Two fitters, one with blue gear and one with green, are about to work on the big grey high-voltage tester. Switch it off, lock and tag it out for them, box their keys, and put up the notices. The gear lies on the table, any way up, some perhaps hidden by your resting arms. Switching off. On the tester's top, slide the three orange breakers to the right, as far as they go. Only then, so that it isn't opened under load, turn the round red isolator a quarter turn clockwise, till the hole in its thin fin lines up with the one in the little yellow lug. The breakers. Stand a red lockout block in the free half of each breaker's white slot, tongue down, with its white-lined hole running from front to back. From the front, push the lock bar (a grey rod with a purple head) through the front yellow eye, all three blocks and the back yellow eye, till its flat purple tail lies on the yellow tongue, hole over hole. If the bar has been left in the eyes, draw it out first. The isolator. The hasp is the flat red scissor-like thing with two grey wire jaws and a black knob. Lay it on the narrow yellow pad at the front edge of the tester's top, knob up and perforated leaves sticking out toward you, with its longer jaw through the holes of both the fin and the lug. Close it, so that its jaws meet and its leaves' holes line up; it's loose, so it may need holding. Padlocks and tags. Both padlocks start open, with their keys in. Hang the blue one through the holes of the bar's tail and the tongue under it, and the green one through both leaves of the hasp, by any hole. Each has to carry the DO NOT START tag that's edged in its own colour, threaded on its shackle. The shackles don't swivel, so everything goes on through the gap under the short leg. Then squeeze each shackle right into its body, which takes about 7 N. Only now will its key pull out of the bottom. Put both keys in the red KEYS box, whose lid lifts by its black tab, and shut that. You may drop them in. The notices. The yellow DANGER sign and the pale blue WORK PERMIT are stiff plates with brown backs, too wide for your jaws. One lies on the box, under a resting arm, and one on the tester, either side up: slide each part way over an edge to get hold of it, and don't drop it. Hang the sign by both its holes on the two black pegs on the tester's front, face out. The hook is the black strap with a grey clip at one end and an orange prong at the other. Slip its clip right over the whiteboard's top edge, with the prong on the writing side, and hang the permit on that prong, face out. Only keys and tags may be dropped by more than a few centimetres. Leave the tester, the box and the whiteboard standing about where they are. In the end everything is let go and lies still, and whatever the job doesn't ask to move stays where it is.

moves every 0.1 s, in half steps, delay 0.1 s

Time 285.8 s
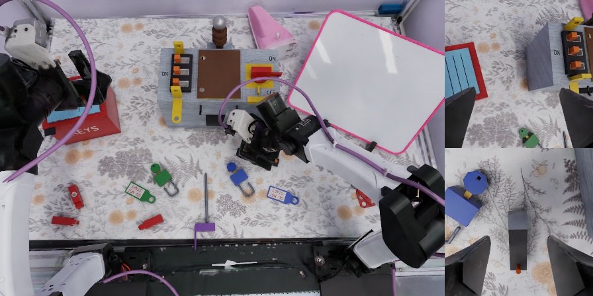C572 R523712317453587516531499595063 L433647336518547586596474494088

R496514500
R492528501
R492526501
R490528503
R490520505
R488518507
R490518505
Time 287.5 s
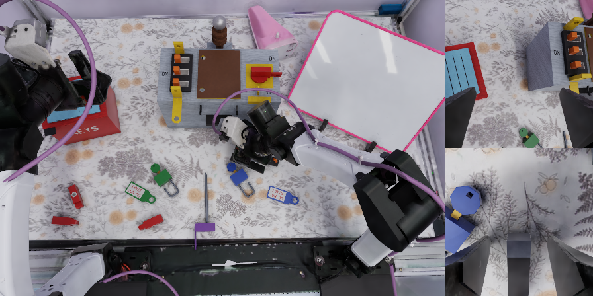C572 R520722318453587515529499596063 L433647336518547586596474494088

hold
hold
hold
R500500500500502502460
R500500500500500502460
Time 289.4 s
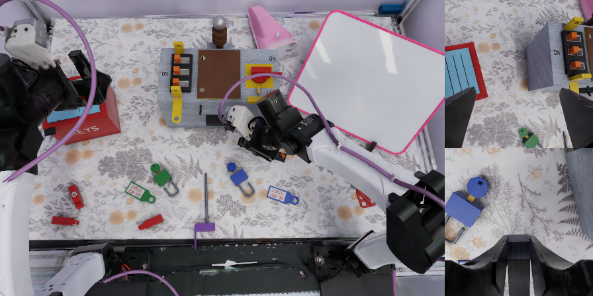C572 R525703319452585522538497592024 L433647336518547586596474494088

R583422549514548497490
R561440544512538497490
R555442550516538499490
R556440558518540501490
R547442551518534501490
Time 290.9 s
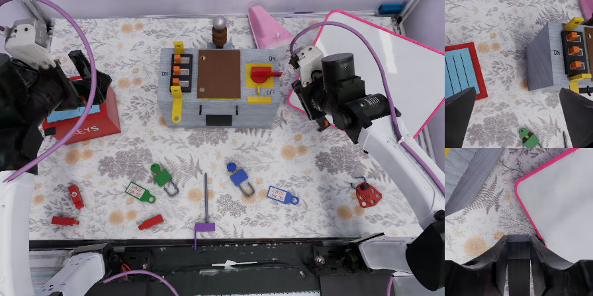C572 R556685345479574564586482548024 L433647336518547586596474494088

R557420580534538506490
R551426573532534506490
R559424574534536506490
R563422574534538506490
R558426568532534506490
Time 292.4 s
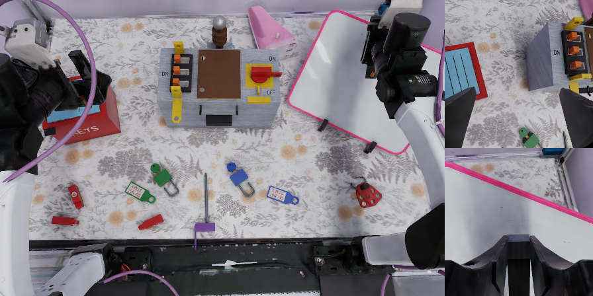C572 R594660371524540588597486480024 L433647336518547586596474494088

R584412535540536507490
R584418531540536507490
R578424529538534504490
R572432529536530504490
R560436528534526502490
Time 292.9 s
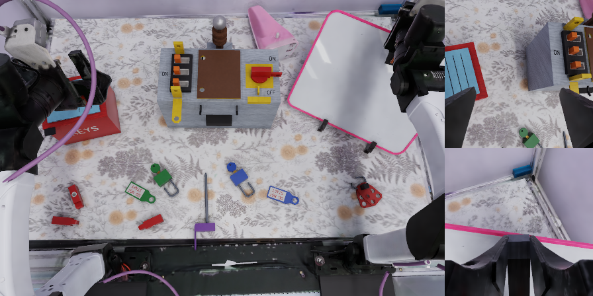C572 R608655375539530587592493462024 L433647336518547586596474494088

R548440525530520502490
R539450523526516500490
R529458522522512499490
R523464521520508497490
R519468517516508497490
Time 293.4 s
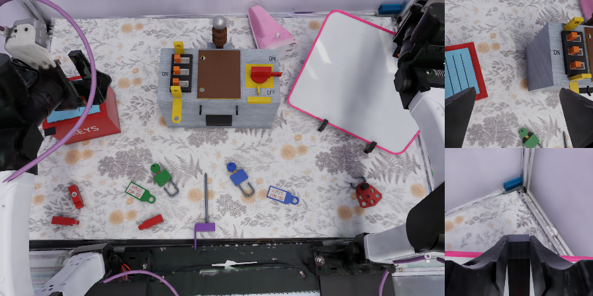C572 R612654378544524587590497456024 L433647336518547586596474494088

R519474515514508499490
R517478515512506499490
R517484515512506499490
R517484515512506499490
R515482511512506499490
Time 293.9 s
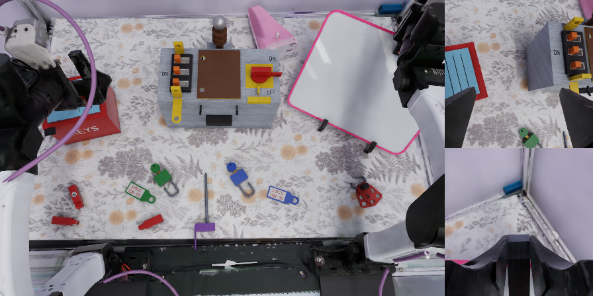C572 R614655379544523587589498455024 L433647336518547586596474494088

R513480509510506499490
R512480507510506499490
R512480507508506499490
R512482507508506499490
R512482507508506499490
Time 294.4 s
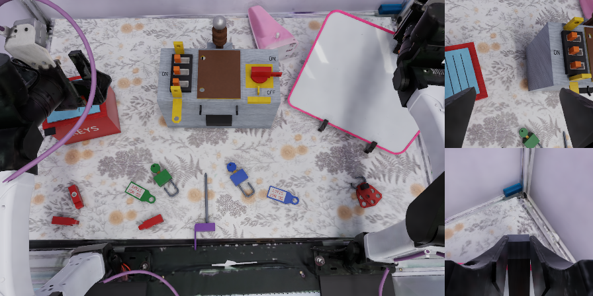C572 R614655380544522587589498455024 L433647336518547586596474494088

R512482507508506499490
R510482505506504498490
R508484503506504498490
R506484500
R504486500
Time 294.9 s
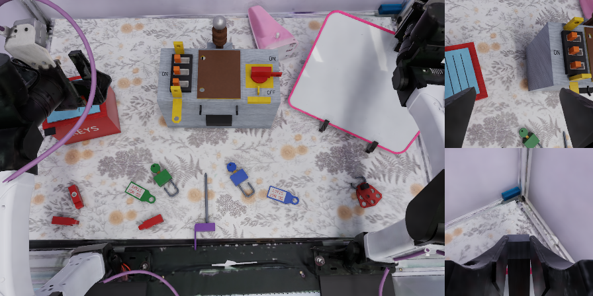C572 R615654380547519586588499452024 L433647336518547586596474494088

R498490500
R496492500
R496494500
R496496500
R496496500
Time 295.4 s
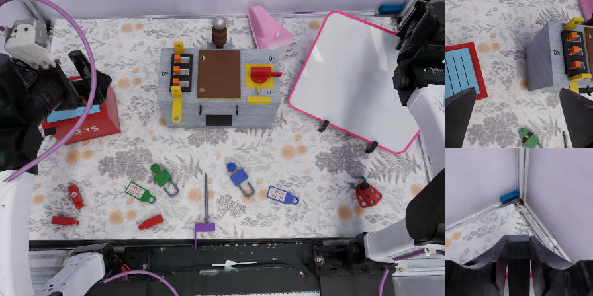C572 R616653381548518586588499452024 L433647336518547586596474494088

R496498500
R496498500
hold
R498502500
R500504500498498500490
R500508500
R500510502
R498512504500496500490
R498514504
R498516504500494500490
R498522504498494500490
R498524502496494500490
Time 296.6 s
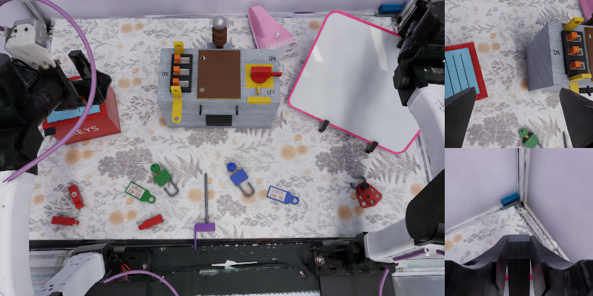C572 R616652381547517587588500452024 L433647336518547586596474494088

R498526502496496500490
R498526502494496500490
R498528500494496500490
R498528500494496500490
R498528500494496500490
R498526500494498500490
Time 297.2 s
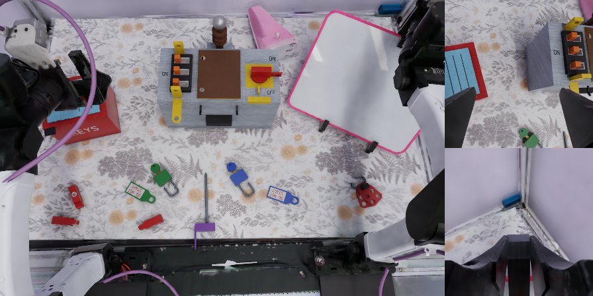C572 R616652381546516587588500453024 L433647336518547586596474494088

R500520500
R500512502
R500506502
hold
hold
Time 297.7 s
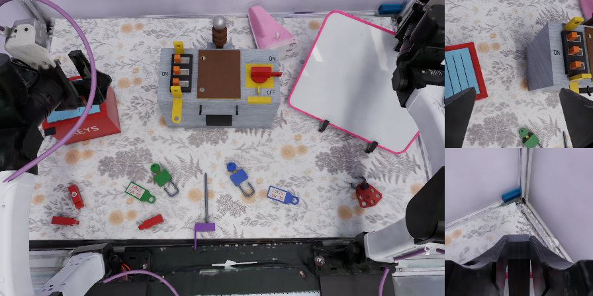C572 R616655381546519587589499454024 L433647336518547586596474494088

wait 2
R500498498
R500500498
R498500498
R498502496
R498502496
hold
R498498498
R496498496
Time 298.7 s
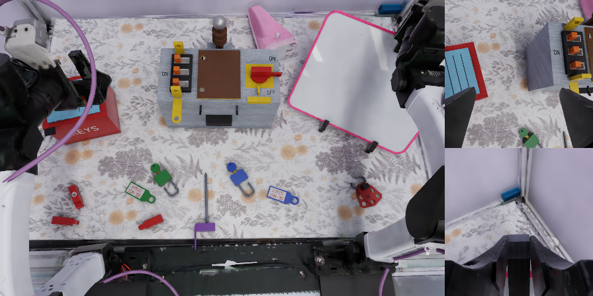C572 R616656381546519587589499454024 L433647336518547586596474494088

R496500496
R496500494
R498496494
R498496494
R497496492
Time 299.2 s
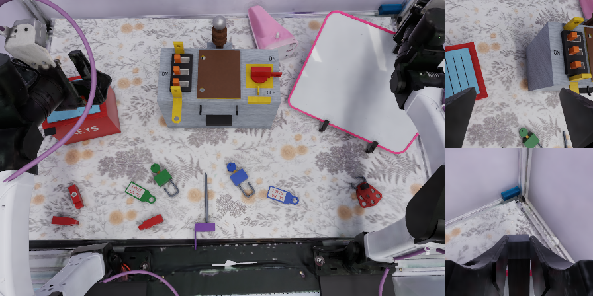C572 R616657381546519587589499454024 L433647336518547586596474494088

R497498492
R497498490
R497500488
R497502488
R497502486
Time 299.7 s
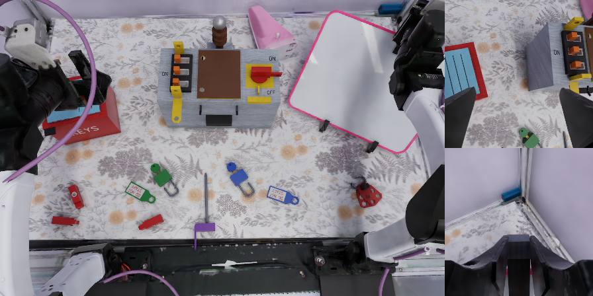C572 R616658381546518587589499454024 L433647336518547586596474494088

R497502486
R497502486
R495502486
R497502486
R497502486
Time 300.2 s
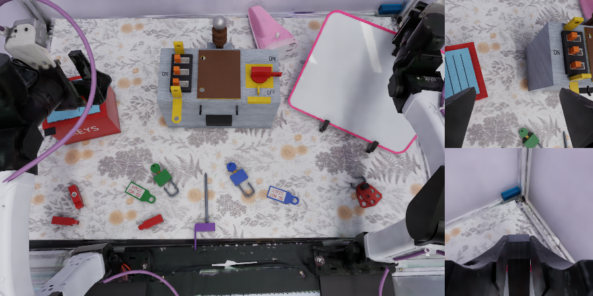C572 R616659380546518587589499454024 L433647336518547586596474494088

R495502486
R495502486
R495504486
R495500488
R495498490
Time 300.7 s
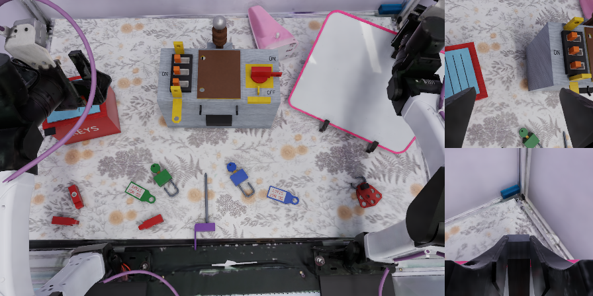C572 R615660379546518587589499454024 L433647336518547586596474494088

R495498490
R495498490
R495498490
R497498492
R498496494
R500496494
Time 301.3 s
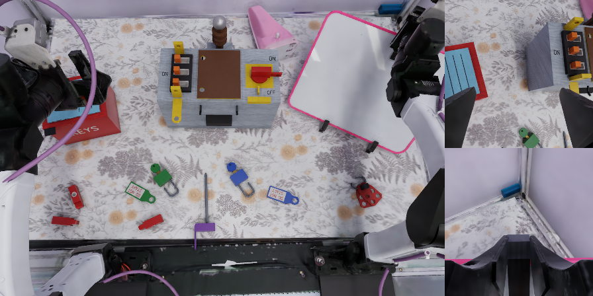C572 R615660378545518587589499454024 L433647336518547586596474494088

R500494496
R500494496
R500492498
R500494500
R500496502
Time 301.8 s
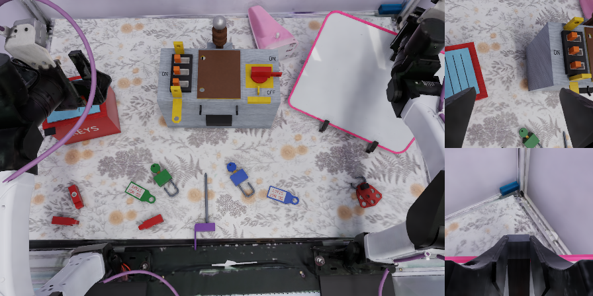C572 R615660378546519587588498453023 L433647336518547586596474494088

R500496502
R500496502
R500496502
R500496502
R500496502
R500496502
R500496502
R500496502
R500496500502500500514
R500496502502498500513
R500496500502500500511
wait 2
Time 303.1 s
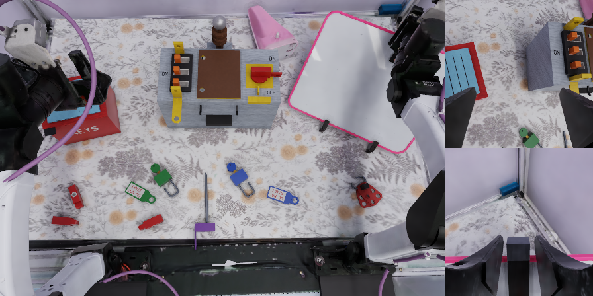C572 R615660378546519587588499453036 L433647336518547586596474494088

hold
R495486490
R487474479
R476460466500498500514
R469460458496498500514
R448486475488494503511
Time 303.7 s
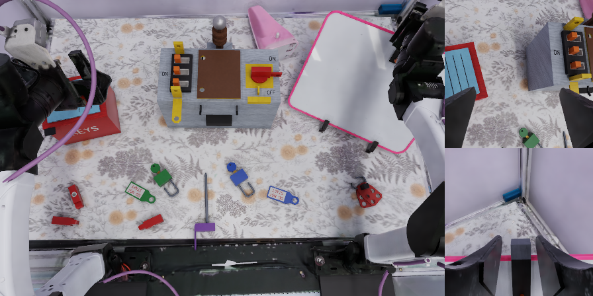C572 R612651374545514588589501454048 L433647336518547586596474494088

R430514496482490505500
R419536515478486505500
R414544523476486504500
R418552529476486504500
R418558533474488504500
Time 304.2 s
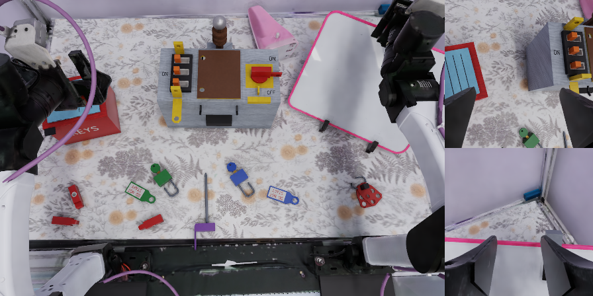C572 R597646375537516592593502462049 L433647336518547586596474494088

R440560526476490502500
R438560522476492502500
R437558520478492501500
R422556523478490501500
R435554520480490501500
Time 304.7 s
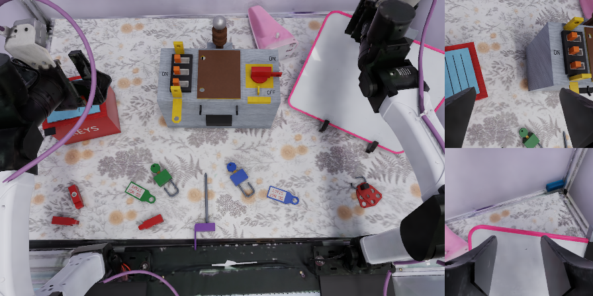C572 R581649380527523593596502471049 L433647336518547586596474494088

R435556516478490499500
R435558512478492499500
R421556513478490499500
R431556510480490499500
R433558506478490497500
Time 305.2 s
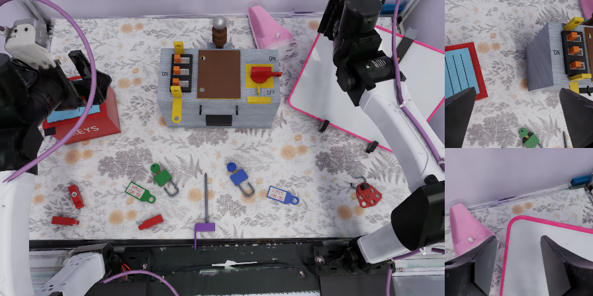C572 R565652382518527594598502480049 L433647336518547586596474494088

R436558504478492497500
R422556505478490497500
R432556504478492497500
R432562498478492495500
R436564496476494492500
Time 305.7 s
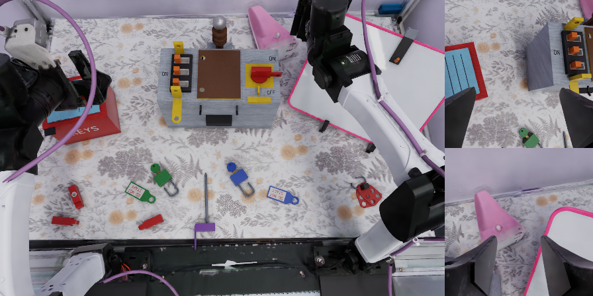C572 R552654382511531594599502488049 L433647336518547586596474494088

R424564493478492493500
R436560494480492493500
R437564490478492493500
R439564486479494491500
R429562485479492491500
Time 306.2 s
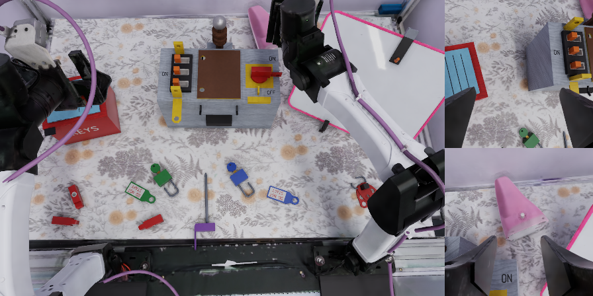C572 R538657381505536593600501495049 L433647336518547586596474494088

R439560486481494491500
R439564480479494491500
R441564478479494489500
R432562474479494489500
R443560478481494489500
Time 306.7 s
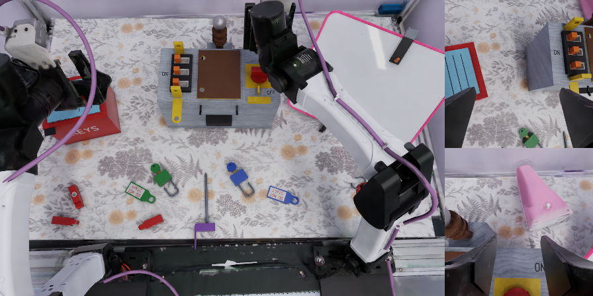C572 R522660377498541591600500503049 L433647336518547586596474494088

R439560480483496489500
R443562486485500489500
R443558490487502491500
R456556491489502489500
R468558500491506491500
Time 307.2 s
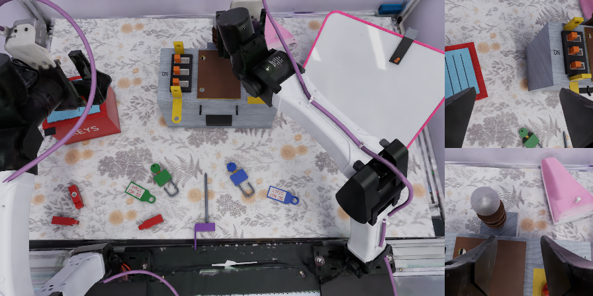C572 R508663374493543590600500508049 L433647336518547586596474494088

R481554513492510494500
R482550523496512496500
R481552521494510496500
R483552515494510494500
R487546511494508494500
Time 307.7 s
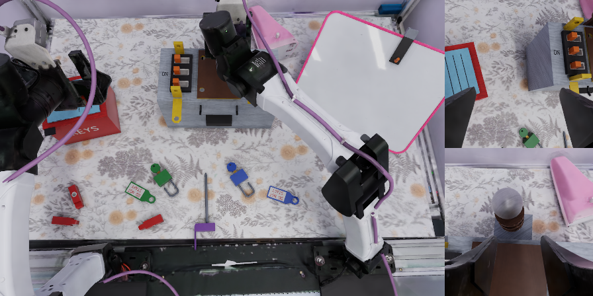C572 R503665376495542591600502505049 L433647336518547586596474494088

R493546510494508494500
R495548510494508494500
R495548514496508494500
R493548518496508494500
R493546514496508494500
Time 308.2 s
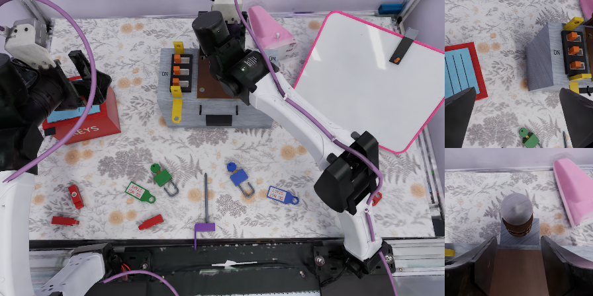C572 R501667378497541591600503502049 L433647336518547586596474494088

R495540512496506494500
R500538506494506494500
R502536504494504494500
R502536506494504494500
R504540504495504492500
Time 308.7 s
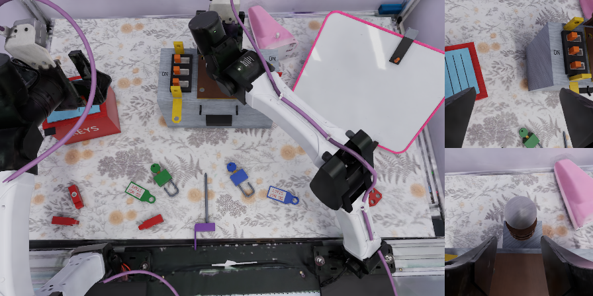C572 R500667379498540592600504500049 L433647336518547586596474494088

R504538504494502494500
R504528500494502494500
R504514498
R504506498
R502502498
